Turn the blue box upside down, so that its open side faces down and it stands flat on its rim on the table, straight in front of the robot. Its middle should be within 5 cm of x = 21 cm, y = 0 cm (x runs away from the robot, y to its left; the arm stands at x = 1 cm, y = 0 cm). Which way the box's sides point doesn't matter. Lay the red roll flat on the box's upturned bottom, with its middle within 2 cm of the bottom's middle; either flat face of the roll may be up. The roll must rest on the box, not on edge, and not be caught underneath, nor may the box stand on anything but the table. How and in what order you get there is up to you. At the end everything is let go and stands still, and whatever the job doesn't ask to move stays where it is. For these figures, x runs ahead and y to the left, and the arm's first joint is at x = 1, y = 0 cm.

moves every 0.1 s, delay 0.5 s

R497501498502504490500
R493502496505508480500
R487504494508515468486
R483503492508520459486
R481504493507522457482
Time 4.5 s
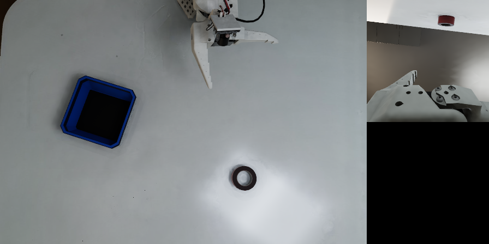C581 R513613282505521402401490493114

R481504493507524457489
R481503493505525458485
R480503494504526459490
R480503495502527460485
R479504496502528460489
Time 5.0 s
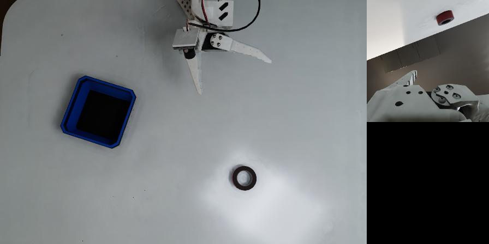C581 R508615279496532405410541518100

R479505497502530461485
R479505497500531462490
R479505498499532463485
R478505500499533463490
R478505500498534465485
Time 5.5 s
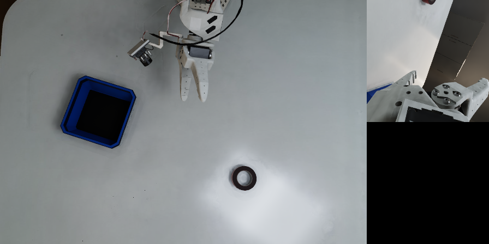C581 R499616276484546413482585549078

R479505500497535466490
R478506502497536467486
R478506502496537468490
R478507502496538470486
R478508502495538471490
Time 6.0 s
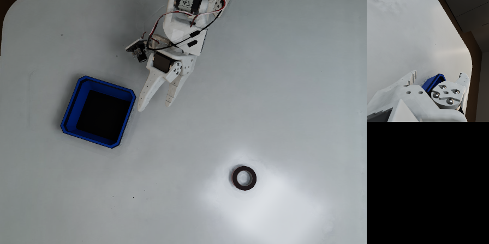C581 R488618274474560424566568531056

R483513500497526481492
R488518497499514490500
R494512498500507495500
R497503500500503499500
R498499500
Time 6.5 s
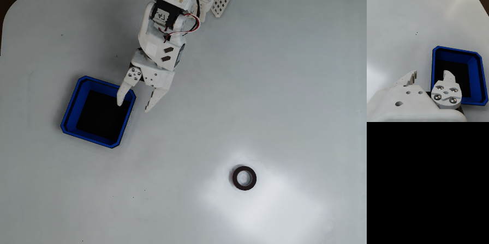C581 R476621275468572439594515469035

hold
hold
hold
hold
hold
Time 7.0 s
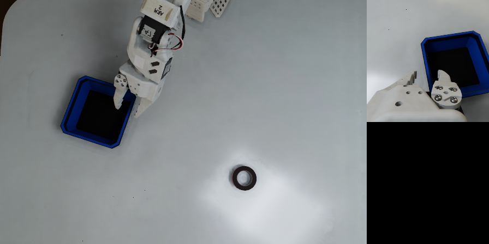C581 R473627275468577445588502452029

hold
R496507498
R493514495500502500500
R495519496
R497519497
R499517498
R500515500
R500509501501500500472
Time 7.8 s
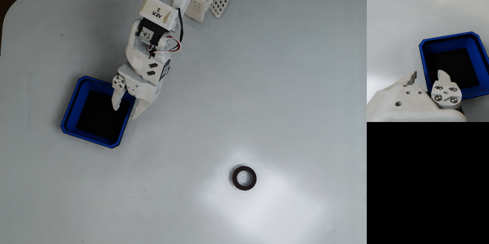C581 R471628274467576444587502450029

R502505502501500499472
R501503502501500499485
R502503502
R502503501
R502503501
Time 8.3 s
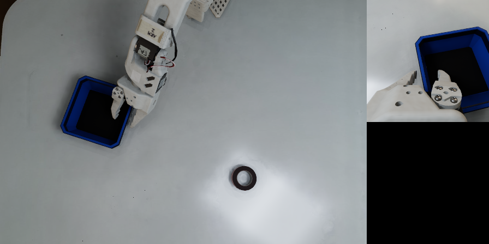C581 R470635272466575443586501450023

R502493501
R502482501
R502467503
R503457504
R501469501497500502500
R498482496495499504500
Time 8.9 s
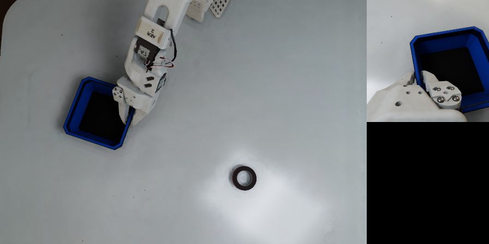C581 R469635272465575443586501449006

R499490496496499502500
R499491497497500502498
R499491497497500502498
R498491497496500502498
R499493498497500502498
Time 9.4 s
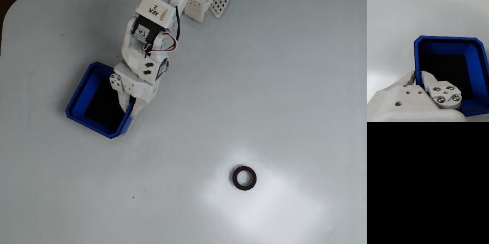C581 R471626275468579448586501449004

R500496498
R499498499
hold
hold
hold
R502499498502491507498
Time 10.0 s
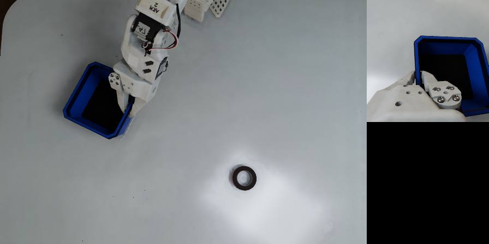C581 R471624275467577446586501449004

R505498497503483513498
R508496495503473523498
R511496493505465531498
R512496493506464534498
R512497493507466535498
R513496493506468536498
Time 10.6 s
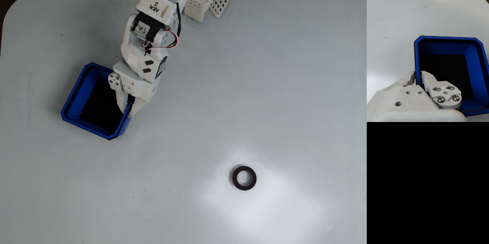C581 R471623274466576444589507455004

R514497494506469538498
R514497494505470539498
R513498494505472540498
R513499495506474541498
R514500495506476542498
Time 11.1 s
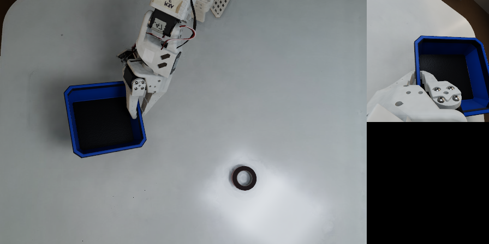C581 R476621270465562430577562516004

R514501495504477543498
R514504495505479543498
R514506496506482544498
R515506496505483545498
R515507497504485545498
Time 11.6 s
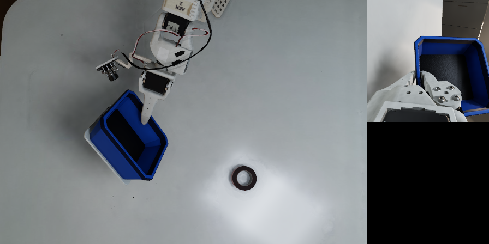C581 R482618267466543416496588547004

R514508498504487545498
R513513499502490540498
R512517499500492534498
R507523501500496518498
R504524502499498504498
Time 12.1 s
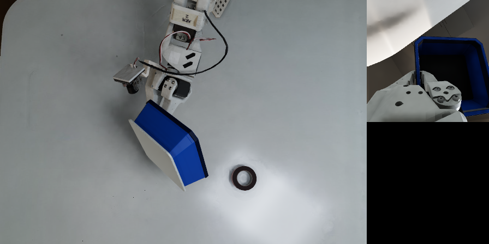C581 R489617264471520407417544535004

R502522503
R502522505503499500498
R503520508506500499509
R503520509509500498500
R504521513513500498514
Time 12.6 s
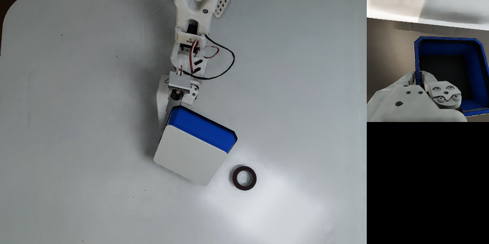C581 R493624263476504403403489523004

R504519516513500498506
R505519520515500497500
R505517521515500497500
R505516522516500496500
R506513522516500496500
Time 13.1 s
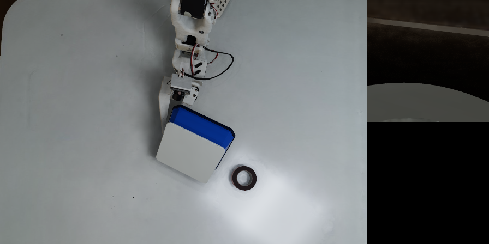C581 R494630265476506403403489523006

R505510521517500496500
R504509520518500496500
R504504516517500497500
R503502514517500497500
R502496509510501497506
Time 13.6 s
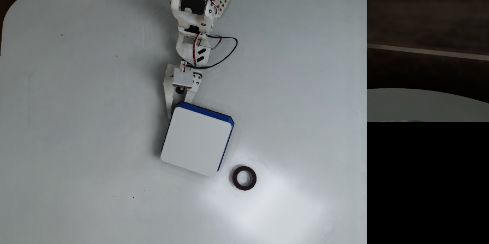C581 R496638274477530407403490521010

R501492505504502497506
R501492504503502497508
R501493505504502496505
R502489502503502497516
R502484499501501497514
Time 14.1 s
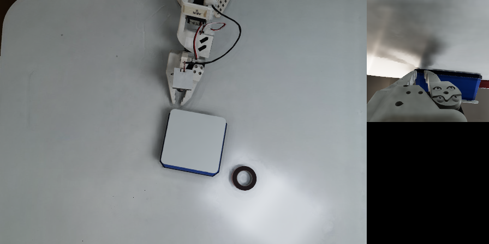C581 R498640281480556420402491519011

R503479495500501497526
R504478494500500496520
R503488497500500498512
hold
R501505502
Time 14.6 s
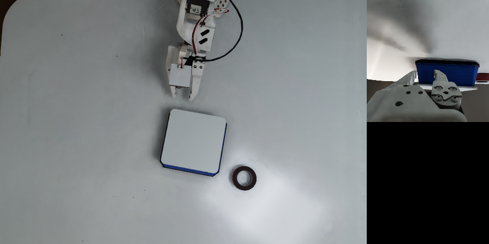C581 R498634282481562424402495521027

R501505502
R501505502
R501504502
R501503501
R501502501
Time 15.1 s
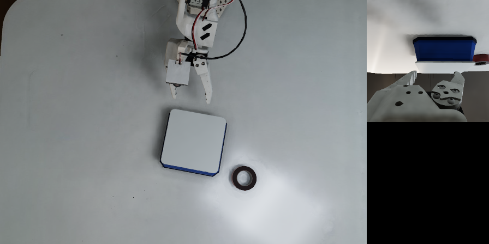C581 R499626280482560422402499522050

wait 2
R499501494
R498501488
R496498477501500499500
R495499471502501498500
R495499466501501498500
R494499464502501498500
R494499465502501498500
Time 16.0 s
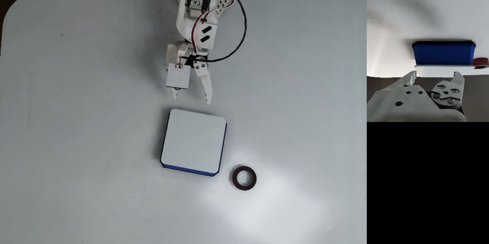C581 R499628279483563424402499521050

R495500467503501498500
R495501470503501498500
R495500471
R496501475502501499500
R496501477
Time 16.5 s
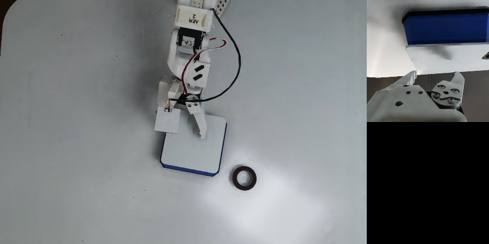C581 R496627263484565426403502523050

R496501479501501499500
R497502481
R498508484502500499500
R498513487
R499523492503500499500
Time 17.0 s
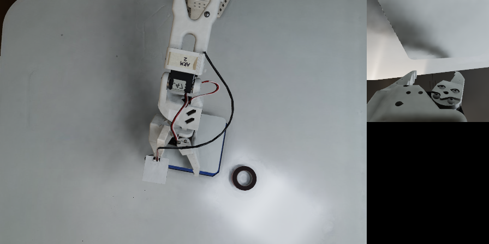C581 R493627248485569429403504525050

R499530497503500499500
R504520509507500498500
R507506520510500498500
R509498524510499498500
R509499525510499498500
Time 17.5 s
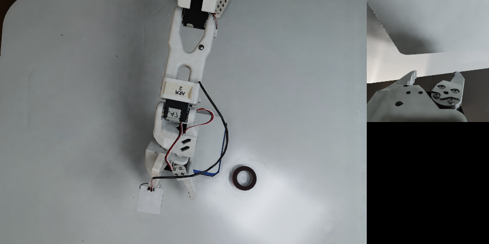C581 R492631240485571431403505526050

R509501526511499498500
R509501526512499498500
R508501526511500498500
R508500526511500498500
R506500520509499498500
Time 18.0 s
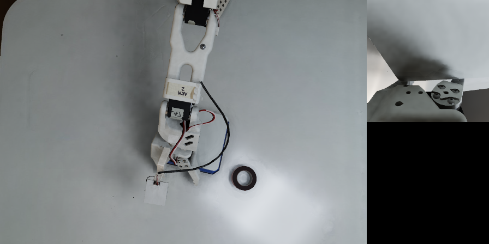C581 R494637247488581442404504526050

R505500514506499499500
R509493497499496500505
R513486482495493501505
R530485470489484503508
R544492467487477504506
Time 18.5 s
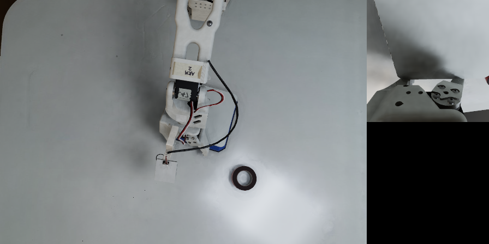C581 R498638260492591459404503526050

R548496473488476504508
R544496478489479503505
R525498488494489502500
R507500496498497501500
R499500498
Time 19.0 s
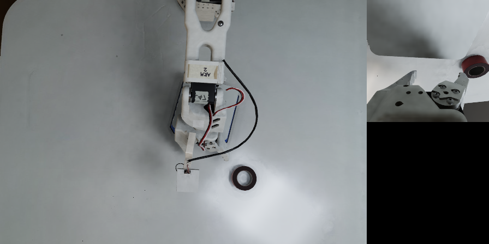C581 R508633254497588453401503511058

R498499498
R498499499
hold
hold
R500507498498500500500
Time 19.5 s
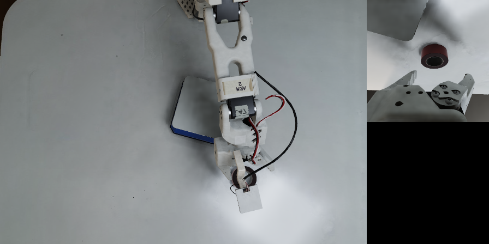C581 R523632247507582444401500488064

R500515497
R500521499
R500523499
R500518499
R499515500
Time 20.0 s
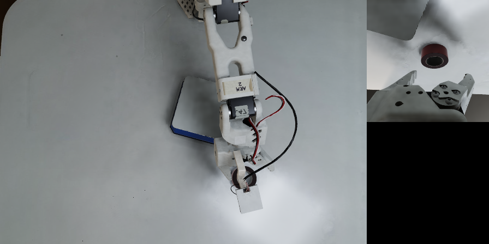C581 R523632246507581442401499487064

R499507499499500500460
R500503500500500500460
R500500500500500500460
R500500501500500500460
R500501501500500500460
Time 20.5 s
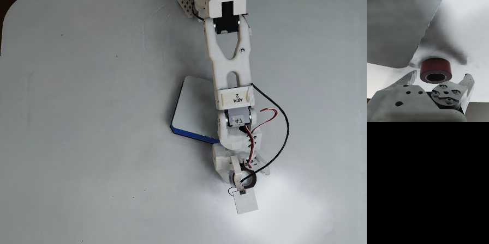C581 R523641245507581442401499487064

R499501501500500500460
R500486501
R500471501
R500454500
R500442499496500500490
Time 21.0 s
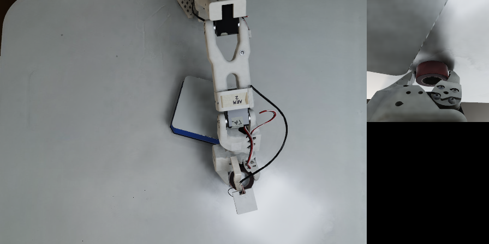C581 R523642244507580441401499487044

R500462498496500499490
R500486498497500499490
R499498500
R499498499
R500498500
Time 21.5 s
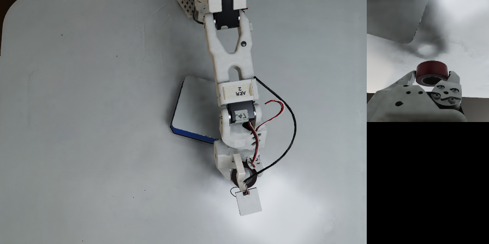C581 R523631246506583445401499487044

R499497499
hold
hold
hold
hold
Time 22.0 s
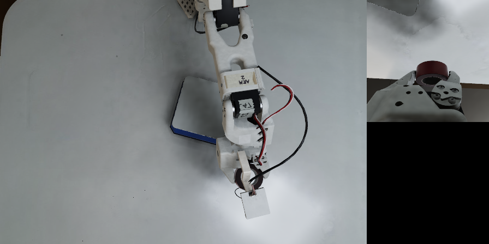C581 R523624246507581442401499487044

R497500504500501500490
R494500508
R490498513499503500490
R487495517498504500490
R484496522499505500490
R482497525499506500490
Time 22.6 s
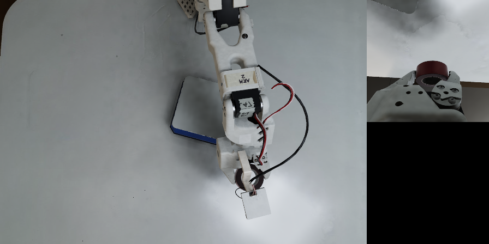C581 R523624246507581442401499487044

R482498528499507500490
R482500530499507500490
R483500532498507500490
R483501534499508500490
R487505531499507500490
